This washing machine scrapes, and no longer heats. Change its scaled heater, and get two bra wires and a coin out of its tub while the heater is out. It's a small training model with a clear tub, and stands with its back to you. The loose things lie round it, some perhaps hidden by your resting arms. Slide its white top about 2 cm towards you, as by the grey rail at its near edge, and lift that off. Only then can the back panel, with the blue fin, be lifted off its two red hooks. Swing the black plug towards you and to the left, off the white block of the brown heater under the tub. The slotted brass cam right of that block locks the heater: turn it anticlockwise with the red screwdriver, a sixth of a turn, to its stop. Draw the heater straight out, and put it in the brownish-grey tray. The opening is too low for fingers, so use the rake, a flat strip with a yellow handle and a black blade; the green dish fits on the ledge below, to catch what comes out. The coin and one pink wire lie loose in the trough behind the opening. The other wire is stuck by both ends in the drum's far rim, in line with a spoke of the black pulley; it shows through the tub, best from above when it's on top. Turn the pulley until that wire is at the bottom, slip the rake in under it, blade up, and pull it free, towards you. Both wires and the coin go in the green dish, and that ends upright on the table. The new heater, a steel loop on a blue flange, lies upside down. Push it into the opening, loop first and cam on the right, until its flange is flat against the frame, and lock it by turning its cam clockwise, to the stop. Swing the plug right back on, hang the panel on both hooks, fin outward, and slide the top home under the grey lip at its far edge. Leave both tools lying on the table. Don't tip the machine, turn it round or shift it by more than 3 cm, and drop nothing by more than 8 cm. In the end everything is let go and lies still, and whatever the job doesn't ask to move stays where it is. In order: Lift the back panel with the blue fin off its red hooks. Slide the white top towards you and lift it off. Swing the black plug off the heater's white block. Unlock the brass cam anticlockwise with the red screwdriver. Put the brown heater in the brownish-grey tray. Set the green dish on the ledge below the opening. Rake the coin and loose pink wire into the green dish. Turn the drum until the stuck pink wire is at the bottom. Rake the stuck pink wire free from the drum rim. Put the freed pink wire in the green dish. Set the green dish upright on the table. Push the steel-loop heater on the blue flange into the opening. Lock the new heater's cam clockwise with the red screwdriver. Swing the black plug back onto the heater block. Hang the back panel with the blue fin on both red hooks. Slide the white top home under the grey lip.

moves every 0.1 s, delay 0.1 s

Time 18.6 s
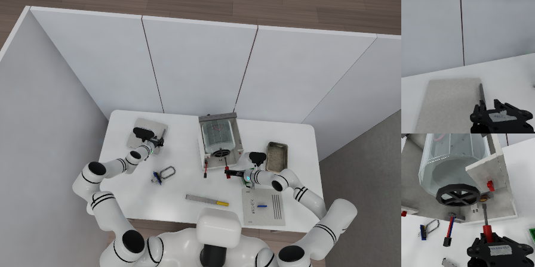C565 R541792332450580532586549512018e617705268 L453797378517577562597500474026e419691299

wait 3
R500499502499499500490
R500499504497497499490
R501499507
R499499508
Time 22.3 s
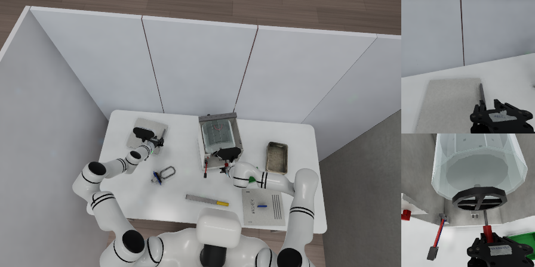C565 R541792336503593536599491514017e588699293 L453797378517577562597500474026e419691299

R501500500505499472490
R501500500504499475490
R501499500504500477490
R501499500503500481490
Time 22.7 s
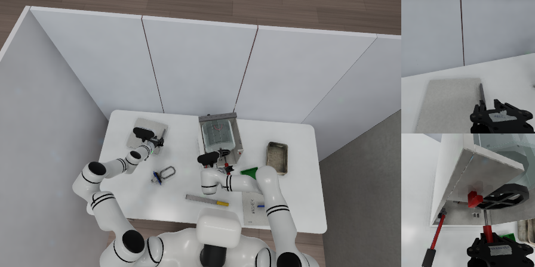C565 R541792336536583542588455514017e560701296 L453797378517577562597500474026e419691299

R502499500503500484490
R502500500502501489490
R502499501501501493490
R502499501501500496490
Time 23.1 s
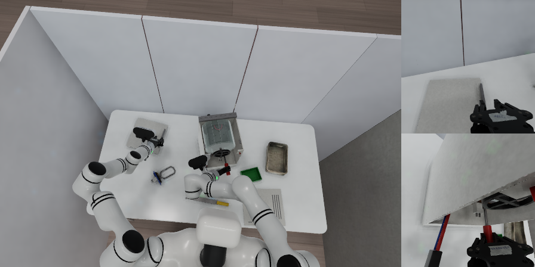C565 R541792336551574544578438513018e544705290 L453797378517577562597500474026e419691299

R502499501
R502499500
R502499500
R502499501
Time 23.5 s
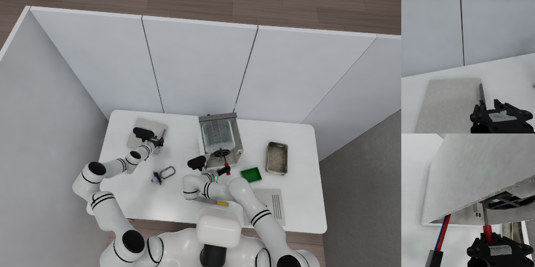C565 R541792336553572545577437512017e543705289 L453797378517577562597500474026e419691299

hold
R502499501
hold
R501499500499501504490
R501499500499501508490
R501498500498500510490
R499498500498500509490
R501499490499500505490
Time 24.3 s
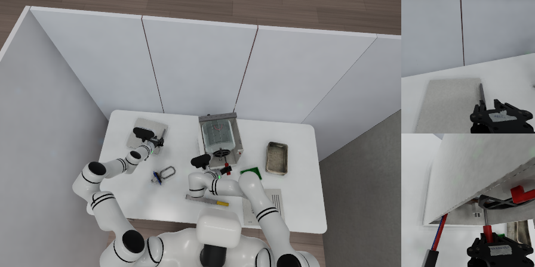C565 R542791336544579543584447513017e552703293 L453797378517577562597500474026e419691299

R503499481
R511510468499502509490
R517520461499504519490
R526530454496505527490
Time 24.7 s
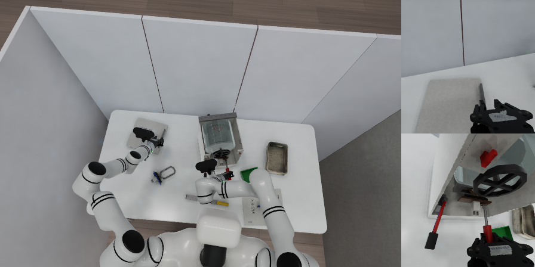C565 R544794328536583543589456510017e563704294 L453797378517577562597500474026e419691299

R526536452495506533490
R525538459495506526490
R519538467496504518490e564525450
R508531483498502510490e533527460
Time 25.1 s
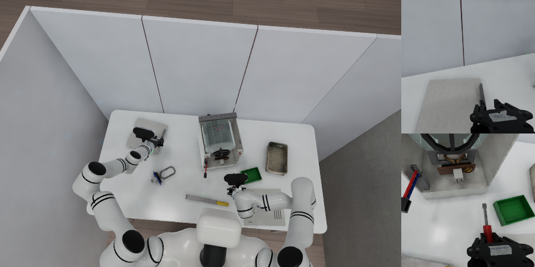C565 R553810313501592539600497505017e597711284 L453797378517577562597500474026e419691299

R505525490498503503490
R498511500500501501517
R499504499499501500517e502512487
R500501498499500500514e503510488
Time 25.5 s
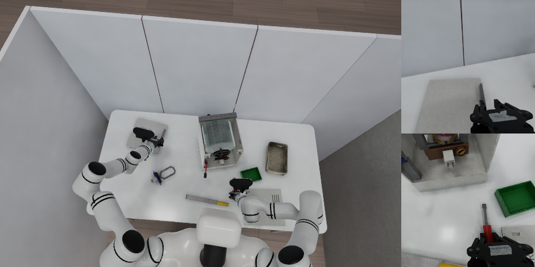C565 R554816310500593537600499503025e602717276 L453797378517577562597500474026e419691299

hold
hold
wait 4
R500487497
R500474495
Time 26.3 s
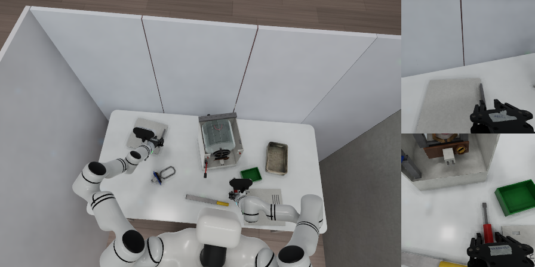C565 R554815310500593536600499502033e603719273 L453797378517577562597500474026e419691299

R491467509505499501500
R485465522509499501500e495501503
R476465538515497501500e488507505
R469467548519495502500
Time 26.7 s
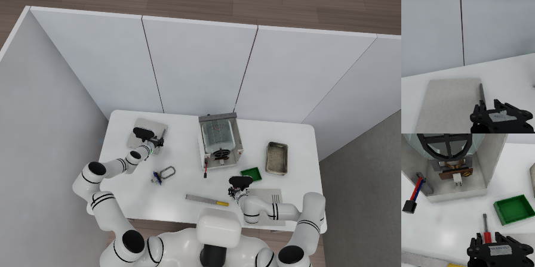C565 R551802316499589545600499504033e603717275 L453797378517577562597500474026e419691299

R465469550521492501500
R467471549522492501500
R474480535517493501500
R482487523512494500500
